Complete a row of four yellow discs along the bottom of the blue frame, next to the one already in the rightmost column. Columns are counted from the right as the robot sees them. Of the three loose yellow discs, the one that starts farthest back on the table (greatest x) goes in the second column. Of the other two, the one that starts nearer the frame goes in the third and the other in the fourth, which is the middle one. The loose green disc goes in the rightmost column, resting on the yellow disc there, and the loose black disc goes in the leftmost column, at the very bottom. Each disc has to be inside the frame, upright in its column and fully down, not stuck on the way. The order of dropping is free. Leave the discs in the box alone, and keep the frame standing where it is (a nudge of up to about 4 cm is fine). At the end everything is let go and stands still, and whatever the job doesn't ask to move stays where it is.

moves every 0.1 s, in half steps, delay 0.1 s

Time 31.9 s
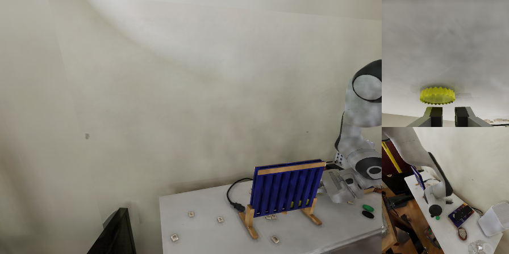C518 R648629407433565535453499412007e631495351

R500500500500500500496
hold
hold
R503498503502500499540
R508498503503500501540
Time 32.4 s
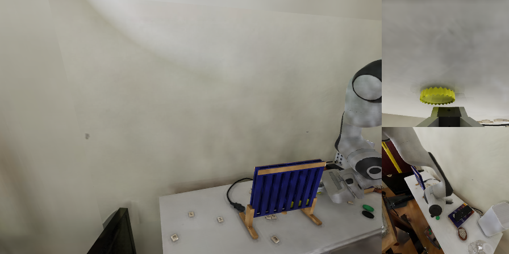C518 R648629407433565535453499412009e631495351

R511498504503500501540
R512500503501500502519
R512500503
R510502502
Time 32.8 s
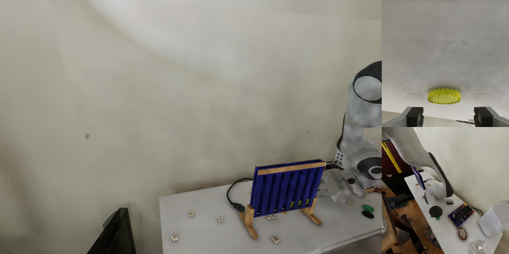C518 R650628408432564536453500412049e632495351

R505504502
R503506501
R500508500
R501510502
